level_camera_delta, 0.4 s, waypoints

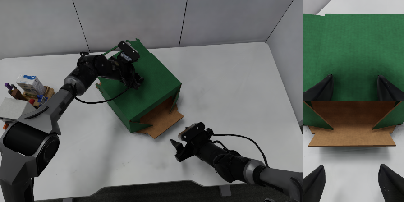R 98 767 254, -48 64 60, 78 1 62, 61. L -58 707 461, 47 80 38, 63 0 -78, 50. Camera 845, 0 89 45, 100 0 0

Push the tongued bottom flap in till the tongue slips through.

R485538518491501493499 L499503498498501502501
